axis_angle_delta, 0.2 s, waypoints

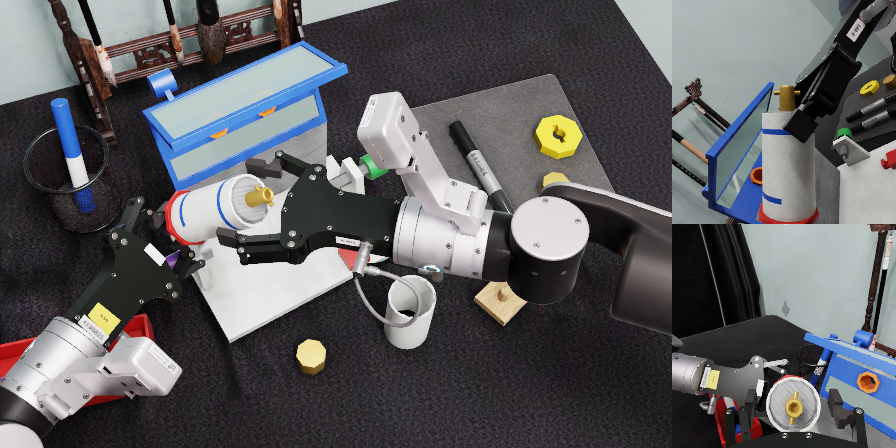R 491 26 207, 53 84 -11, 84 -54 -7, 67. L 527 94 141, 68 -73 -7, -55 -43 -72, 22. Camera 119 59 840, 46 -14 -88, -29 -96 0

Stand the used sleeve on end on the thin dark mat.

right position: 0.0 0.0 0.1; rotation: 0.31 -0.85 -0.42 0.1; gripper: 2.6
left position: -0.1 0.1 -0.1; rotation: -0.14 -0.45 0.88 0.1; gripper: 0.0
